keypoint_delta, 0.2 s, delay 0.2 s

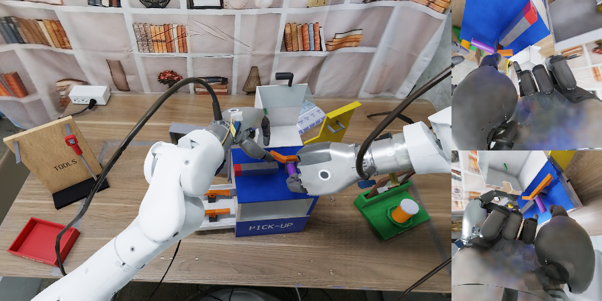R 172 511 343, -4 73 68, 100 1 4, 32, tips -56 -136 238, -53 -176 237, -21 -135 138, -1 -137 134, 13 -143 127. L 91 501 404, 41 91 3, -9 0 100, 29, tips -64 146 218, -64 185 218, -33 154 123, -15 157 118, 1 164 112. Camera 789, 0 78 63, 100 0 0

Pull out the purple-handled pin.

R490508489490497502499496507t500500500i500500500 L500500500500500504500500495t500501500i500499500
